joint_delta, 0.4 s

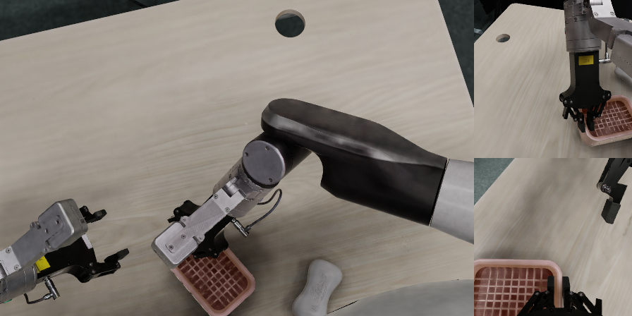R joints 36 17 -71 -75 -5 8 57, 274 106 58, -25 60 -76, 88 47 8, 10. L joints 14 54 12 -103 -11 12 -53, 305 202 123, 22 -67 -71, -95 -31 0, 55. Camera 155 54 1092, 22 -5 -98, -24 -97 0

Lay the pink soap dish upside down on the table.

R458621514324435459384490 L500500500500500500500501
